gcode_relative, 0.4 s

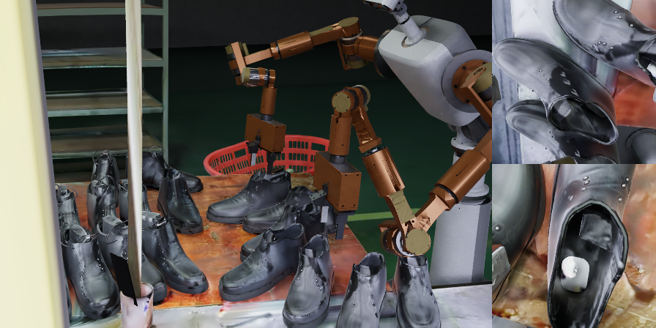R 428 -165 170, 11 2 -99, 30 -95 1, 84. L 440 461 243, 5 0 -100, 0 -100 0, 84. Camera 955 1687 847, -24 -91 -33, -97 25 0

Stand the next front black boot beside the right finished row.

T1 G91 G1 X1.2 Y-6.5 Z2.1 A1.5 B-2.8 C-8.9 S84.0
